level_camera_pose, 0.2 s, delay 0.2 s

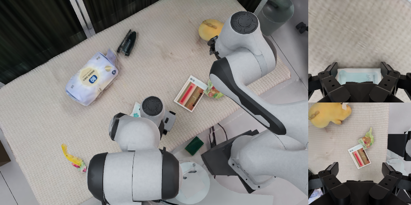R 234 1122 373, 1 100 0, 51 0 -86, 85. L 1 1423 214, 0 100 -1, -42 -1 -91, 82. Camera 1431, 1 98 21, 100 -1 0
R558780343501600500551500414085 L500856303500600499458499409082

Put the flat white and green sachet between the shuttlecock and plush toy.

L500847304500600499458499409072
